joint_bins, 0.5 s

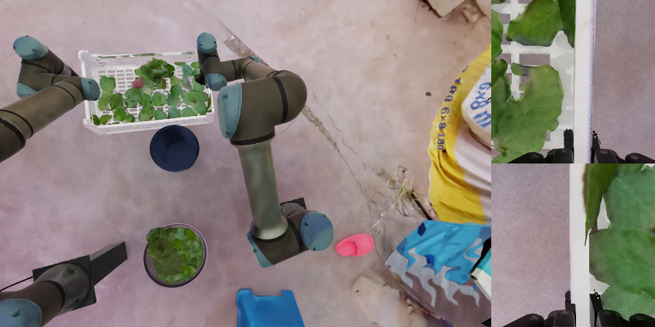R joints 94 -27 74 -138 -91 9, 732 -228 189, 0 -1 -100, 8 100 -1, 14. L joints 75 -25 70 -135 -90 -11, 771 334 190, 0 0 -100, 7 100 0, 14. Camera 197 -120 1195, 9 -20 -98, -23 -96 17

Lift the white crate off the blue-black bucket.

128 139 124 121 128 128 0 128 139 124 121 128 128 0
